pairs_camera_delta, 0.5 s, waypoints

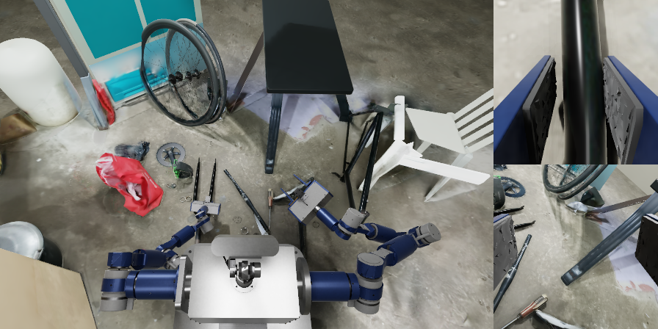R 180 82 1178, -47 -49 74, 67 -74 -7, 69. L -221 226 1686, 1 -5 100, 99 13 0, 26. Camera 1584, 2 -53 -85

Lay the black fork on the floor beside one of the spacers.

R: position x=-2 y=-2 z=-1 rotation rx=+0.1 ry=-0.1 rz=+0.3 grip=+1 | L: position x=+2 y=-2 z=+3 rotation rx=+0.5 ry=+0.1 rz=+0.5 grip=-26
